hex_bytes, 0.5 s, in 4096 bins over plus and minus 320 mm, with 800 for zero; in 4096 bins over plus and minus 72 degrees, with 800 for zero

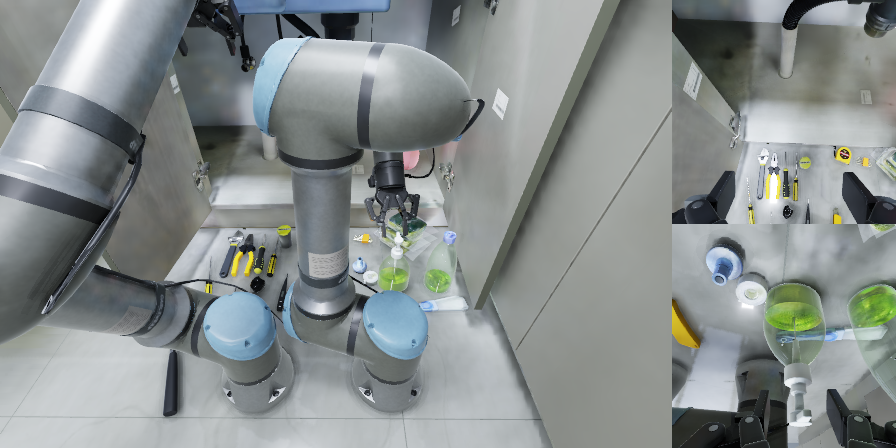R 139 573 630, 7 72 -69, 100 0 10, 50. L -247 171 713, -2 88 48, 100 1 2, 88. Camera 739, -1 65 76, 100 2 0

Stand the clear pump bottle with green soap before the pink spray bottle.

8028088817DE7F97D06E5800800800800800800000
